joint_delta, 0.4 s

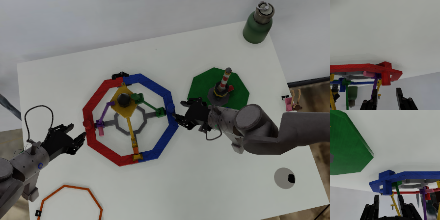R joints 84 54 -114 -114 -94 -21 19, 431 -70 73, 50 50 -70, -71 71 0, 35. L joints -68 79 95 -111 113 -21 11, 428 220 79, 51 -50 -70, 70 71 0, 35. Camera 156 33 960, 31 -6 -95, -21 -98 0

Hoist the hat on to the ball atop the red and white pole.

R500500500500500500500501 L554488445508509494499501
